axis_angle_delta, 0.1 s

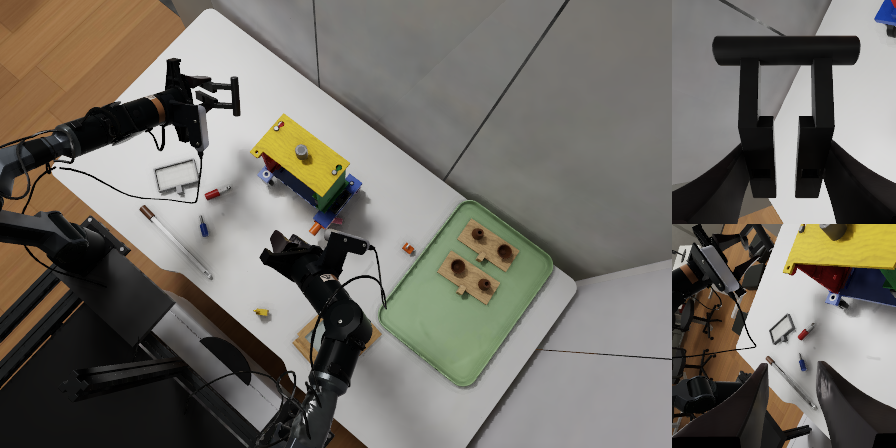R 274 -63 301, 21 81 -55, 40 -58 -71, 34. L 409 284 218, 79 -3 -61, -56 -44 -70, 50. Camera 204 -239 1191, 16 14 -98, 64 -77 0

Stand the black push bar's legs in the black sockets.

right position: 0.0 0.0 0.0; rotation: -0.94 -0.35 0.02 0.1; gripper: 3.5
left position: -1.1 -3.1 3.0; rotation: -0.68 -0.61 -0.42 10.1; gripper: 0.9
